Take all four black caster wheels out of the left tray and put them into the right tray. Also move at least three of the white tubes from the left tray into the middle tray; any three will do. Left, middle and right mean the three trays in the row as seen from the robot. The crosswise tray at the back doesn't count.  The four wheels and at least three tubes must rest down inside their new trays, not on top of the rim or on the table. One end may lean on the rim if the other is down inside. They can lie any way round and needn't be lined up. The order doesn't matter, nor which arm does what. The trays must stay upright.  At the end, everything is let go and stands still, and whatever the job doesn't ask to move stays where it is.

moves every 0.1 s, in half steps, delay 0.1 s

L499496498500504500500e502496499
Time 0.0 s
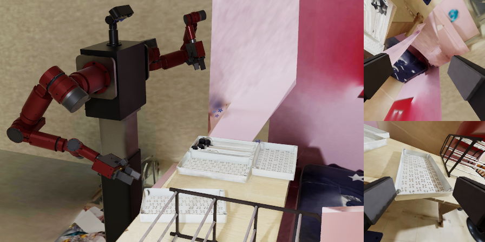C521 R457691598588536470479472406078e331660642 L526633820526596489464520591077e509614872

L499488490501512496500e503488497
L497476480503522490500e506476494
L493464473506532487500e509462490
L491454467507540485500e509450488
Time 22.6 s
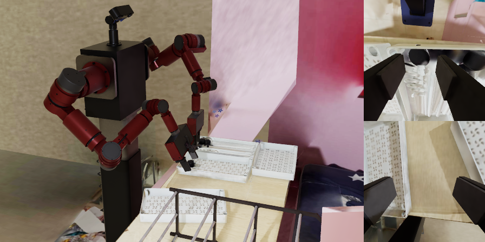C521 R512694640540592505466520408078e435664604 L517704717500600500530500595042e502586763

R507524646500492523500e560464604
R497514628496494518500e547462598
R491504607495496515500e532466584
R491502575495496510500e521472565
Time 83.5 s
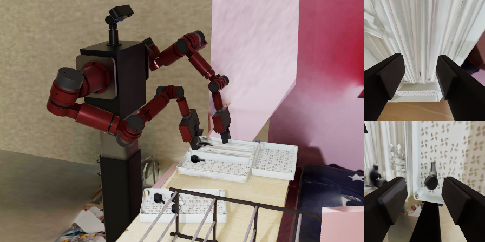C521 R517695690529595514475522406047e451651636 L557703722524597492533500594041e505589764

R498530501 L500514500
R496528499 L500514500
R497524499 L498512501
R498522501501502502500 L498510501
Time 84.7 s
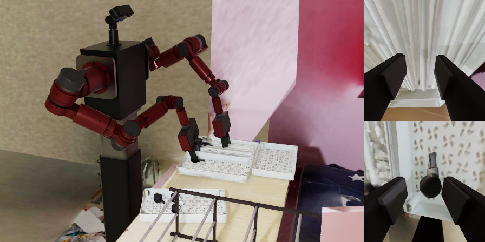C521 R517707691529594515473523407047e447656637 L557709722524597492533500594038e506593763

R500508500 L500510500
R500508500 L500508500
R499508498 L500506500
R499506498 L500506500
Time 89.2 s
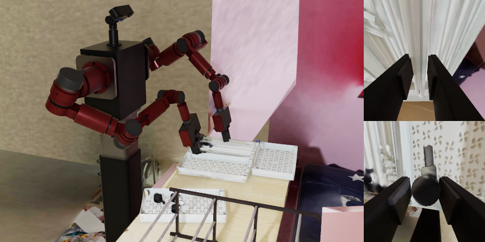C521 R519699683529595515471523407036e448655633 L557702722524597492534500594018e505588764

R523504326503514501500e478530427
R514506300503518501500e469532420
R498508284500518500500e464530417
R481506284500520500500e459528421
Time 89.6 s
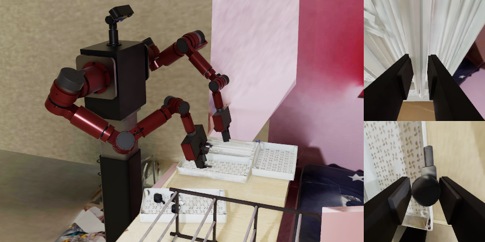C521 R522699644530595513462524411036e443661618 L557702722524597492534500594018e505588764

R468504295500520500500e458522430
R461502323497516499500e460518442
R461502365497514499500e468514456
R473500423498510501500e481508475
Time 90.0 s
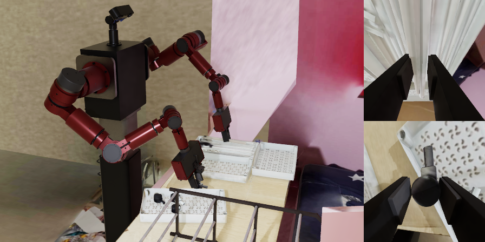C521 R515700604532595508452523416036e435666605 L557702722524597492534500594018e505588764

R490500472e492502490
R498500494
hold
hold
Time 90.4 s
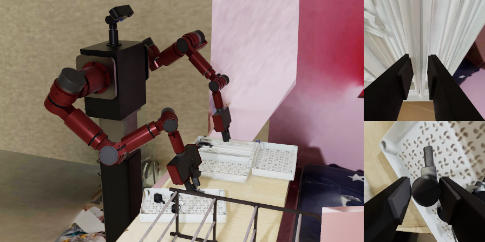C521 R513700597532595506449523417036e433666602 L557702722524597492534500594018e505588764

hold
L495502485498500501500e500504500
L478508444490502501500e502520495
L455516397482504504500e504538492
L438514367477504508500e505554490
L432504354470502511500e505560490
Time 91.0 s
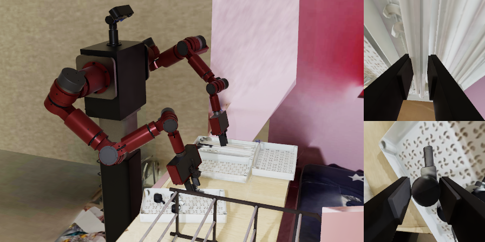C521 R513700597532595506449523417036e433666602 L551703706522596482535510593018e506593763

L434494360469496513500e502560493
L443486382471492514500e500558494
L458484411476492511500e499544496
L476490451487494507500e497528497
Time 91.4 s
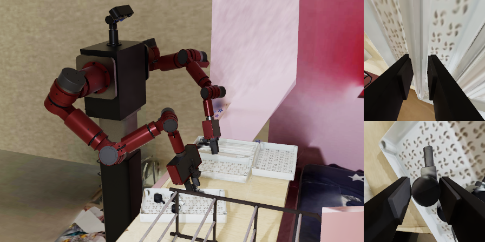C521 R513700597532595506449523417036e433666602 L539700678515591461530533590018e506605762

L490498482495498504500e499512498
L497502497
hold
hold
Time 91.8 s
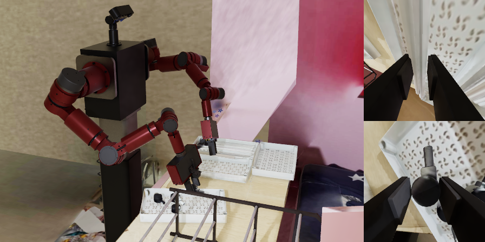C521 R513700597532595506449523417036e433666602 L537700673514590458527537589018e506608762

hold
R500508500 L500510500
R500516500 L500518500
R500518500 L498520501
R500518500 L497518499
R500516500 L497516499
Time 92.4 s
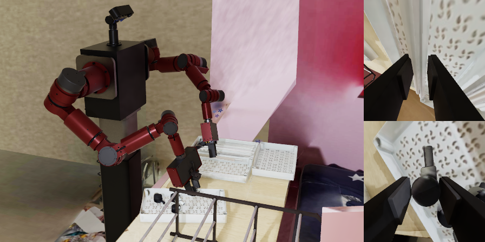C521 R513703597532595506449523417036e432667602 L537703673514590458527538589018e506610761

R500514500 L498514501
R500512500 L500512500
R498510501 L500512500
R498510501 L500512500
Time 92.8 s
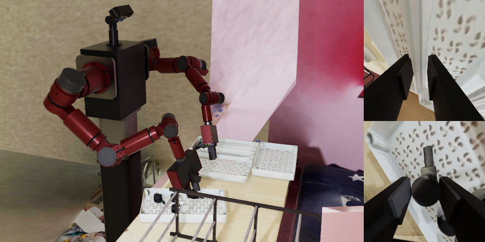C521 R513706597532595506449523417036e431668602 L537706673514590458527538589018e505613761

R500508500 L500510500
R500508500 L498508501
R500508500 L498508501
R500506500 L500508500
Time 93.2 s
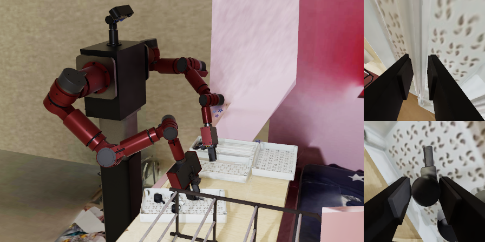C521 R513708597532595506449523417036e430669603 L537708673514590458527538589018e505615761

R500506500 L500506500
R500506500 L497506499
R500504500 L499506498
R500504500 L500506500
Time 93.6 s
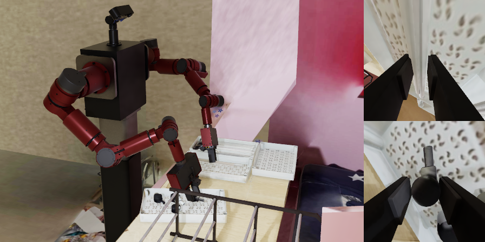C521 R513709597532595506449523417036e430669603 L537709673514590458527538589018e505616761

R500504500 L498506501
R500504500 L500504500
R500504500 L500504500
R500506500 L500506500
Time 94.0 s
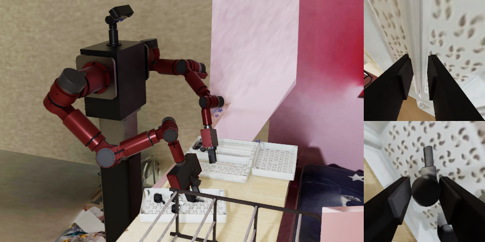C521 R513709597532595506449523417036e430669603 L537710673514590458527538589018e505617761

R500506500 L500506500
R500504500 L498506501
R500504500 L498504501
L500504500
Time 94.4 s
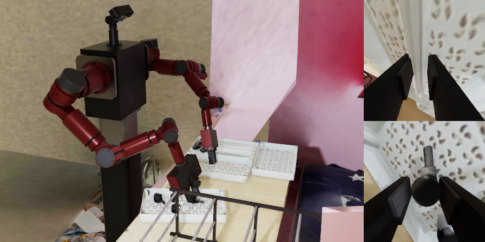C521 R513711597532595506449523417036e430670603 L537711673514590458527538589018e504618761

hold
hold
hold
hold
R500502500500500500514 L500500500500500500515
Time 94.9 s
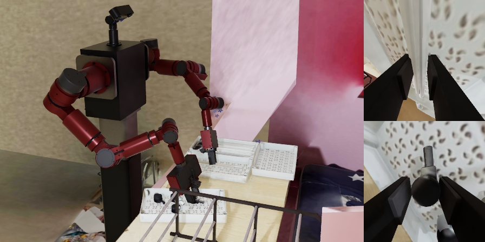C521 R513711597532595506449523417036e429670603 L537711673514590458527538589018e504619761

R500502500500500500511 L500500500500500500515
L500500500500500500505
hold
hold
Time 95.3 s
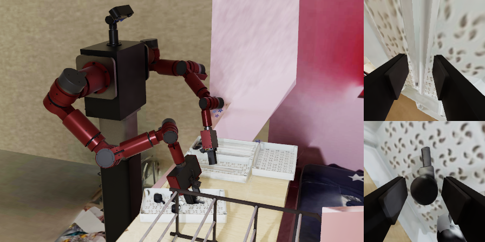C521 R513711597532595506449523417047e429670603 L537711673514590458527538589033e504619761

hold
R500488500 L500488500
R500476500 L500476500
R502470499 L502470499
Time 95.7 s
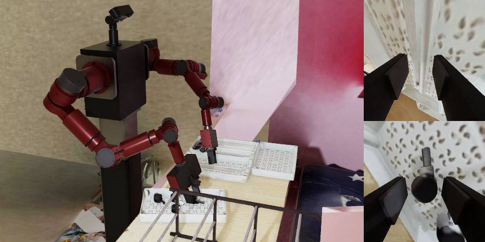C521 R513709597531595506449522417047e430669603 L537710673514590458527537589033e505617761

R502470499 L502470499
R502472499 L502470499
R502472499 L502470499
R502470499 L502472499
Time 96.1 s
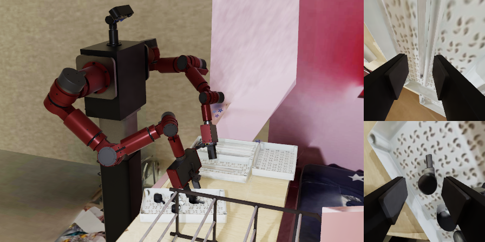C521 R513703597531595506449522417047e432667602 L537704673514590458527537589033e505611761

R502470499 L502472499
R502480499 L502480499
R503492501 L503490501
L501498502
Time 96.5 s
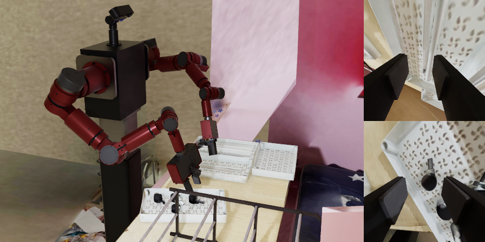C521 R513699597531595506449522417047e434666602 L537699673514590458527537589033e506607761

hold
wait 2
L523512541513500495500e500488500
L577530640543498485500e501462502
L621522716561494481500e501444504
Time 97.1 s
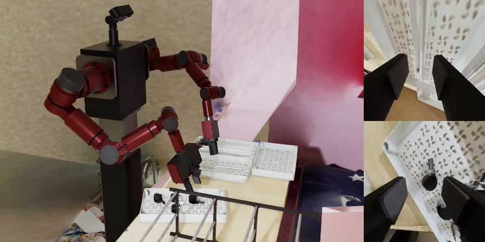C521 R513699597531595506449523417047e434666602 L541702683517593467528527592033e506605762

L603496678546492486500e502454506
L548488574519494493500e501480504
L510494511
hold
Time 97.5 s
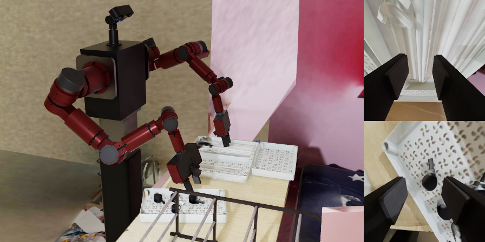C521 R513699597531595506449523417047e434666602 L557703711525597494525500597033e506598762

hold
hold
L500510500
L502518499
L502520499
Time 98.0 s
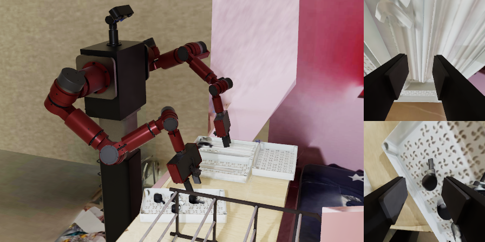C521 R513699597531595506449523417047e434666602 L557704711525597494525500597033e506599762

L501518502
L501514502
L500512500500502500500
L500512500
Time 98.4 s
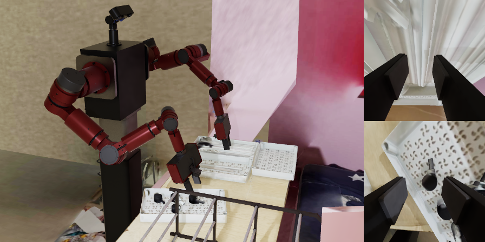C521 R513699597531595506449523417047e434666602 L557707711525597494525500597033e507602762

L503512501
L503510501
L500508500
L500508500
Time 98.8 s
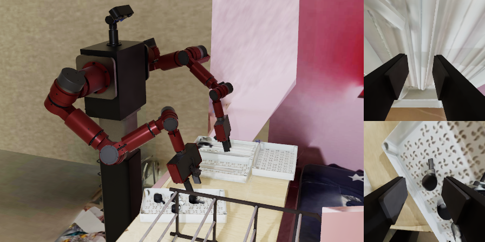C521 R513699597531595506449523417047e434666602 L558710711525597493526500597033e507604762

L500508500
L498508501
L498506501
L500506500
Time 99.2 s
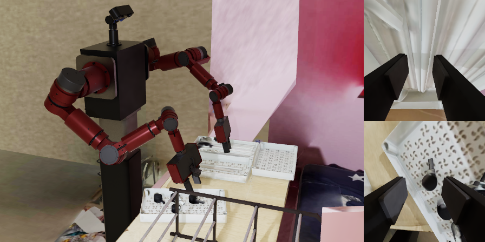C521 R513699597531595506449523417046e434666602 L558711711525597493526500597033e507605762

L500506500
L500504500
L500504500
L500506500
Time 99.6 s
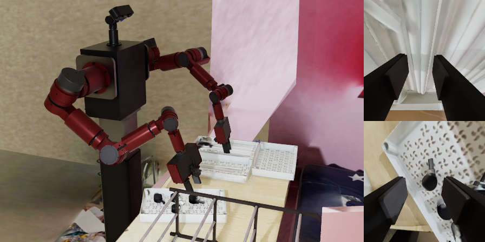C521 R513699597531595506449523417046e434666602 L558712711525597493526500597033e507606762

L500506500
L500504500
L500504500
L500504500
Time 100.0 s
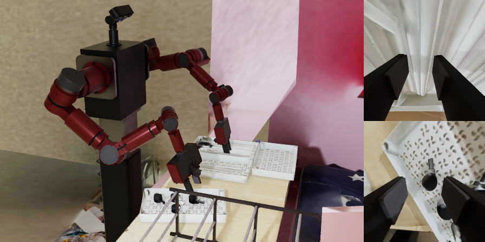C521 R513699597531595506449523417046e434666602 L558713711525597493526500597033e507607762

L500506500
L499504498
hold
hold
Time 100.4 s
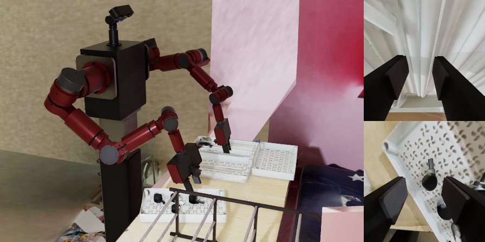C521 R513699597531595506449523417046e434666602 L558714711525597493526500597033e507608762

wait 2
L500500500500500500495
L500500500500500500495
L500500500500500500490
L500500500500500500490
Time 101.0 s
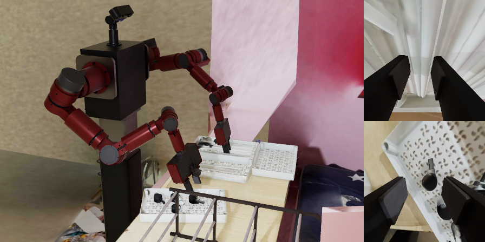C521 R513699597531595506449523417046e434666602 L558714711525597493526500597025e507608762

L500500500500500500490
L500500500500500500490
L500500500500500500491
L500500500500500500495
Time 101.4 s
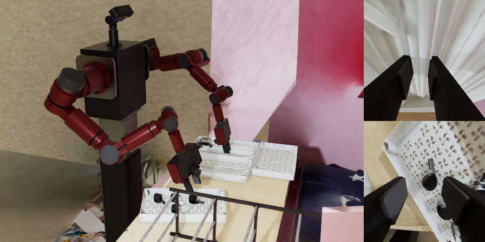C521 R513699597531595506449523417046e434666602 L558714711525597493526500597019e507608762

L500500500500500500495
L500488500500500500495
L500476500500500500505
L502472499
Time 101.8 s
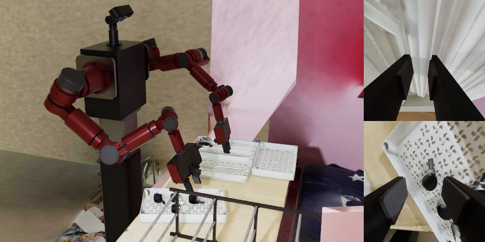C521 R513699597531595506449523417046e434666602 L557713711525597494526500597019e507607762

L503472501
L501470502
L502470499
L502470499
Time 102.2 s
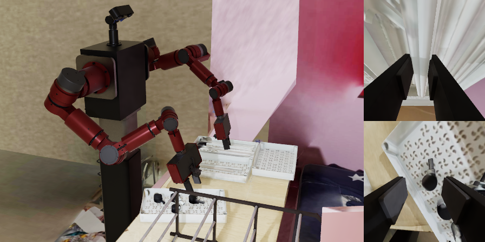C521 R513699597531595506449523417046e434666602 L557707711525597494526500597019e507601762

L502470499
L502480499
L502492499
hold
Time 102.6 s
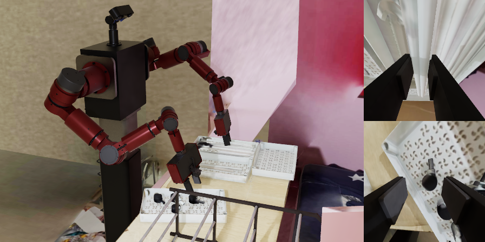C521 R513699597531595506449523417046e434666602 L557702711525597494526500597019e506598763

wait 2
L477504464492502501500e497508497
L421508386477506506500e493526492
L382502340465506510500e489542487
L400496374470504511500e490532491
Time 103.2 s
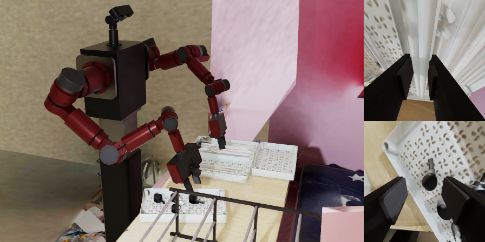C521 R513699597531595506449523417046e434666602 L547702695523596481528512595019e506601762

L454498448487502507500e497514497
L491500493
hold
hold
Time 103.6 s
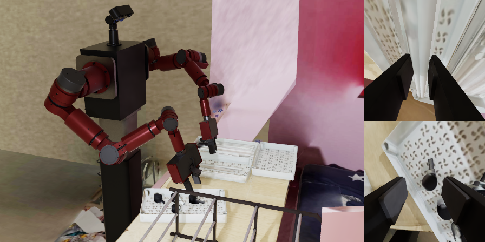C521 R513699597531595506449523417046e434666602 L538701683519594472529522593019e504605761

hold
L500510500
L500518500
L498518501
L498516501
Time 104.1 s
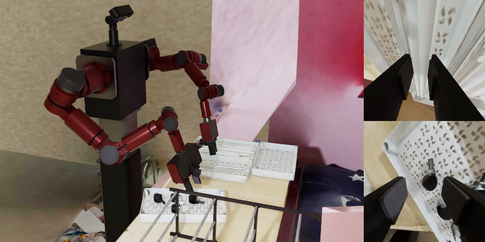C521 R513699597531595506449523417046e434666602 L538704683519594472528522593019e504606760

L500516500
L500514500
L498514501
L498512501
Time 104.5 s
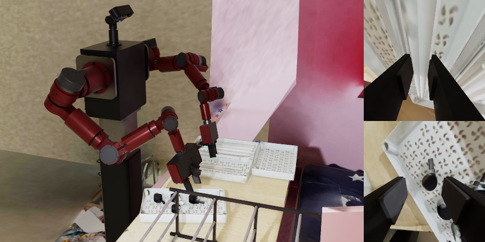C521 R513699597531595506449523417046e434666602 L538707683519594472528522593019e504609760

L498510501
L497510499
L499510498
L500508500
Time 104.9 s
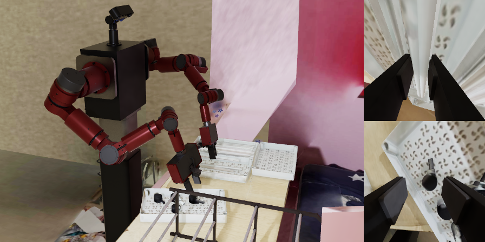C521 R513699597531595506449523417046e434666602 L538709683519594472528522593019e504610760

L498506501
L498506501
L500506500
L500506500
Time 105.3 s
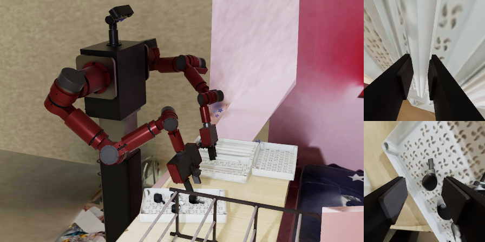C521 R513699597531595506449523417046e434666602 L538710683519594472528522593019e504611760

L498506501
L498506501
L498506501
L500506500
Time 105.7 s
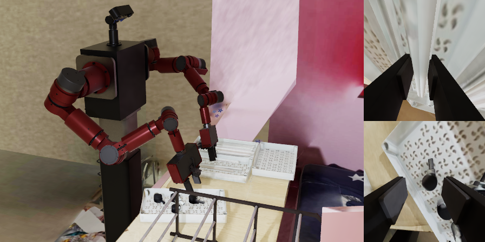C521 R513699597531595506449523417046e434666602 L538711683519594472528522593019e504612760

L500506500
L498506501
L500504500
L500506500e504512505
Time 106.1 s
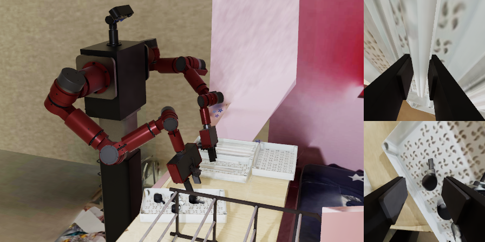C521 R513699597531595506449523417046e434666602 L538712683519594472528522593019e504613760

L497504499e504512505
hold
hold
hold
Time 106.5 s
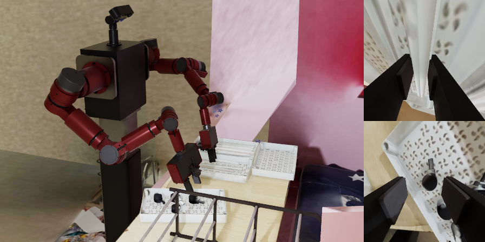C521 R513699597531595506449523417046e434666602 L538712683519594472529522593019e504615760

hold
L500500500500500500514
L500500500500500500508
hold
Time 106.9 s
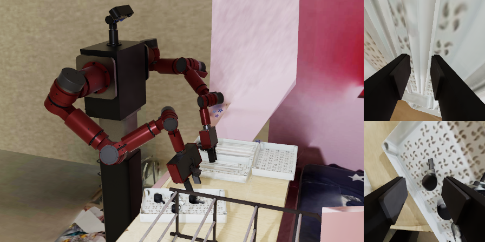C521 R513699597531595506449523417046e434666602 L538712683519594472529522593027e504615760

hold
hold
hold
hold
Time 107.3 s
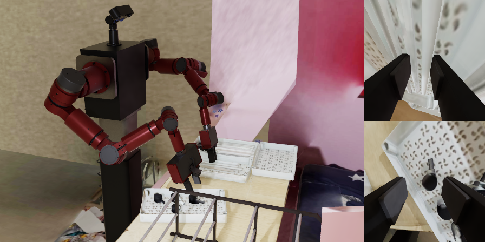C521 R513699597531595506449523417046e434666602 L538712683519594472529522593026e504615760

L500488500
L500476500
L502472499
L502472499
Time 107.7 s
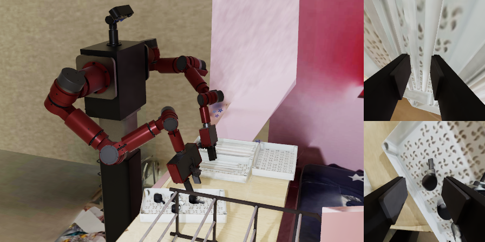C521 R513699597531595506449523417046e434666602 L538709683519594472528522593026e505612761

L503470501
L503470501
L502470499
L502472499
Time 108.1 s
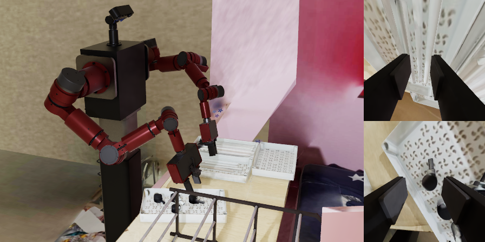C521 R513699597531595506449523417046e434666602 L538703683519594472528522593026e505607761

L502480499
L502492499
hold
hold
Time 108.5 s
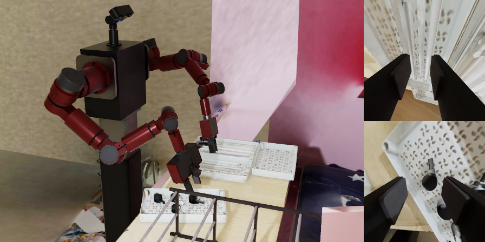C521 R513699597531595506449523417046e434666602 L538700683519594472528522593026e506604762

hold
hold
hold
hold
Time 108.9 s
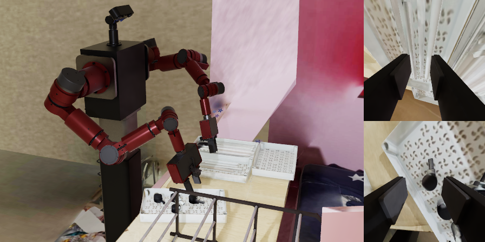C521 R513699597531595506449523417046e434666602 L538700683519594472528522593026e506604762

hold
hold
hold
hold
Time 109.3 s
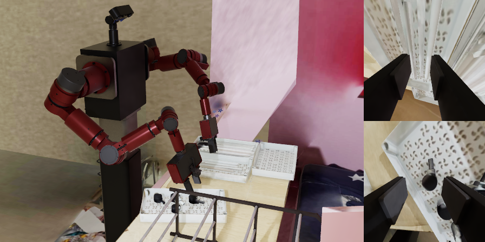C521 R513699597531595506449523417046e434666602 L538700683519594472529522593026e506604762

hold
hold
hold
hold
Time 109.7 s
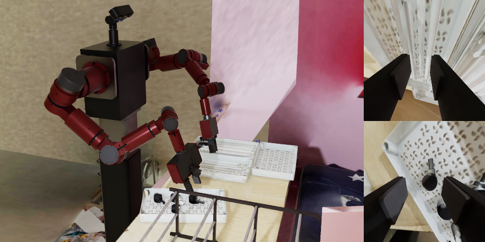C521 R513699597531595506449523417046e434666602 L538700683519594472529522593026e506604762

done
